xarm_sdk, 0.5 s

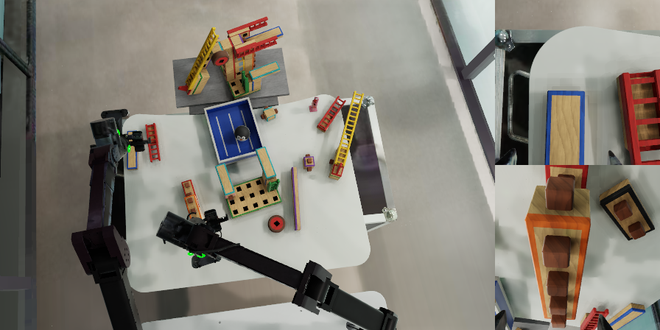R 331 140 133, 40 8 -91, -19 98 0, 53. L 617 331 62, 53 -2 -85, -4 -100 0, 52. Camera 150 25 1200, 29 -4 -96, -13 -99 0
right.set_servo_cartesian([331.4, 140.0, 132.6, 179.7, 24.1, -169.4])
right.set_gripper_position(477)
left.set_servo_cartesian([617.3, 330.8, 62.5, -180.0, -32.0, -2.6])
left.set_gripper_position(472)

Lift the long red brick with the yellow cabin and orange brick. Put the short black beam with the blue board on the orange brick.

right.set_servo_cartesian([351.6, 145.3, 83.9, 179.6, 24.1, -169.6])
right.set_gripper_position(482)
left.set_servo_cartesian([628.6, 329.5, 42.6, -180.0, -32.0, -2.6])
left.set_gripper_position(482)
